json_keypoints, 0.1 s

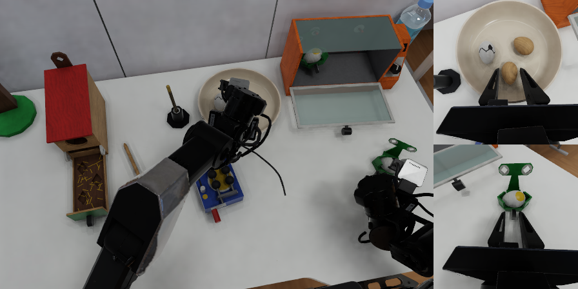R 254 -364 21, 67 -54 -51, -64 -77 -1, 29. L 462 -66 35, 66 -27 -70, -38 -92 0, 44. Camera 82 49 673, 44 -8 -89, -18 -98 0
{"right": {"points": [174.3, -299.5, 82.7, 270.0, -345.5, 21.5, 238.8, -383.3, 20.9]}, "left": {"points": [383.0, -33.4, 118.7, 449.9, -95.6, 34.5, 474.3, -36.4, 34.5]}}

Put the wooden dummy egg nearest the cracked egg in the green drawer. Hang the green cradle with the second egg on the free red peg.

{"right": {"points": [177.1, -303.6, 78.9, 270.3, -352.2, 16.5, 239.5, -388.1, 16.4]}, "left": {"points": [386.0, -32.8, 109.1, 452.9, -94.3, 24.6, 476.9, -36.1, 24.7]}}
